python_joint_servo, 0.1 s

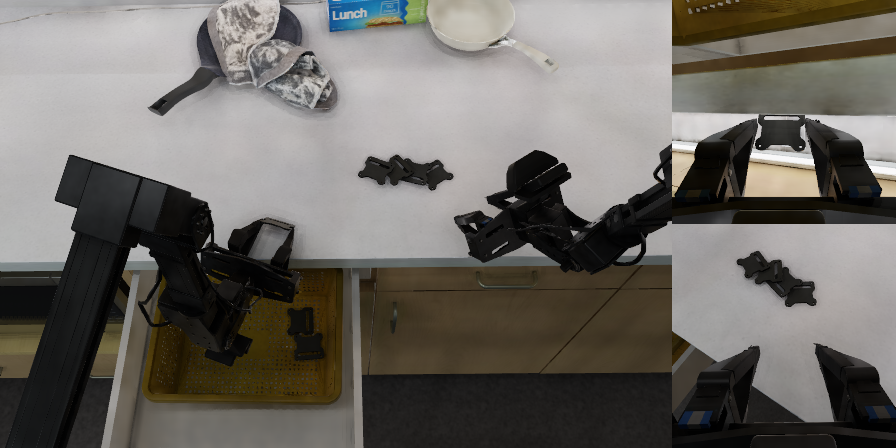R joints 5 41 34 -37 -39 10, 454 -186 67, 67 41 -62, 53 -84 1, 58. L joints -20 62 29 -1 -73 -176, 452 122 20, 88 -32 -35, 36 93 5, 48. Camera -15 15 845, 50 1 -87, -1 -100 -2
right.servo_j([0.087, 0.708, 0.601, -0.649, -0.684, 0.182])
right.gripper.move(0.058)
left.servo_j([-0.346, 1.086, 0.508, -0.017, -1.274, -3.080])
left.gripper.move(0.048)

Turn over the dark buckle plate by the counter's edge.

right.gripper.move(0.059)
left.servo_j([-0.359, 1.131, 0.476, -0.020, -1.292, -3.088])
left.gripper.move(0.061)
